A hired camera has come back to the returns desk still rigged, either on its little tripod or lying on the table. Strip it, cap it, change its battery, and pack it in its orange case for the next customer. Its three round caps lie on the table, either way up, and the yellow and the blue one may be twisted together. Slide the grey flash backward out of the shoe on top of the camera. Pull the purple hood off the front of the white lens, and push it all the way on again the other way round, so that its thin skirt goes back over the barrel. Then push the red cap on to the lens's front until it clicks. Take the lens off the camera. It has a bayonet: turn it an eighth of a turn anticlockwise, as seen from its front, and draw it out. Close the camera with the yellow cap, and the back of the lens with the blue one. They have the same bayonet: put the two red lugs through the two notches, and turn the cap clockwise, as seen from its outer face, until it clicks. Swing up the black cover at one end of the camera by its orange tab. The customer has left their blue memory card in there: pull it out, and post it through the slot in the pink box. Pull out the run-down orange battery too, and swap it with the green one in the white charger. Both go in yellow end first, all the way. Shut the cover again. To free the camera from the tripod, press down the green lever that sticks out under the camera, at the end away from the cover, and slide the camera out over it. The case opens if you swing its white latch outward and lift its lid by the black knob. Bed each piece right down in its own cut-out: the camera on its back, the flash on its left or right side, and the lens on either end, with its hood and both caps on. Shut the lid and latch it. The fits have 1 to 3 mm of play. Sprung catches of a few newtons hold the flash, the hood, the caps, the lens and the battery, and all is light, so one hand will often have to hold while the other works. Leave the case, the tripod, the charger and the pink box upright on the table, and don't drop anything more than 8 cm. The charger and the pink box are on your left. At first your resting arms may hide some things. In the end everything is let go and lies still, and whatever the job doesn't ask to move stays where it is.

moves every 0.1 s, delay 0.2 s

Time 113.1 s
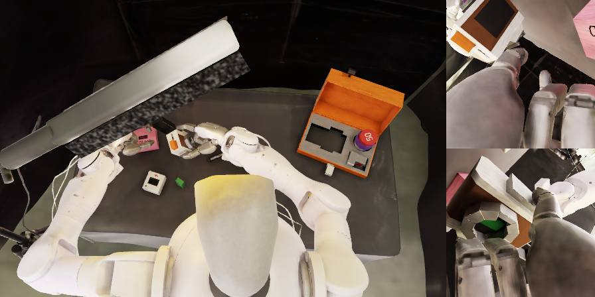C570 R464785358420553472534502406078e572753296 L435784363579558519472506596036e389735254

L525483474510495468500
L521489484508497475500
L515494493505498484500
L507496498502499492500
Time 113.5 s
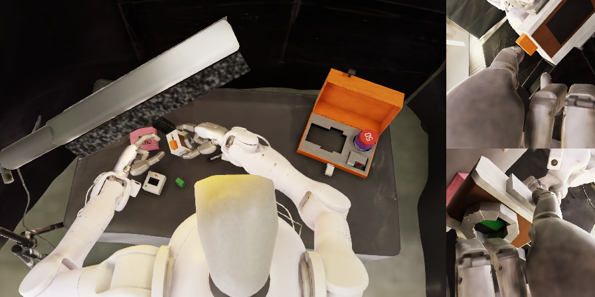C570 R464785357420553471535502406078e572753296 L446776350595511531469504595043e391739243

Le504506496
Le503504497
hold
hold
